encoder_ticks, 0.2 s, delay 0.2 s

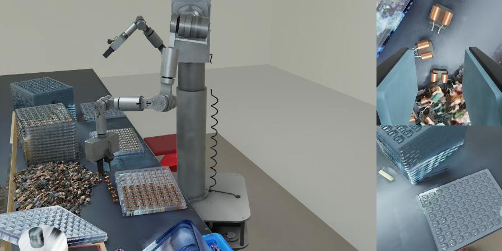R joints 129 -86 71 105 0 -98 -161, 528 -415 404, 72 -3 -69, -1 -100 3, 82. L joints -97 -79 108 -80 -12 84 -162, 370 469 72, 0 2 -100, 56 83 1, 28. Torso joints 128. Base. Camera -61 2133 885, 4 -94 -34, -100 -4 0
3515,1068,2851,3245,2045,937,217,82,942,1151,3280,1136,1910,3005,205,28,128,0,0,2048

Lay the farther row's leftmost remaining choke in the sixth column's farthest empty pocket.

3515,1068,2851,3245,2045,937,217,82,899,1126,3284,1166,1918,3017,180,28,128,0,0,2046
